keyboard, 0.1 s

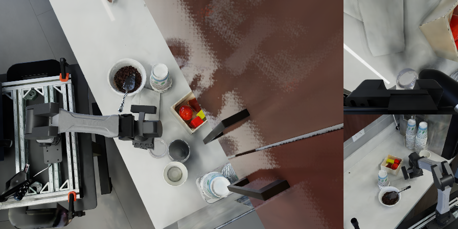R -76 1208 99, 28 96 -2, 95 -28 -11, 25. Camera 1246, 1 98 19, 100 -1 0

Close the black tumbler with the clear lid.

> a1 f2 x1
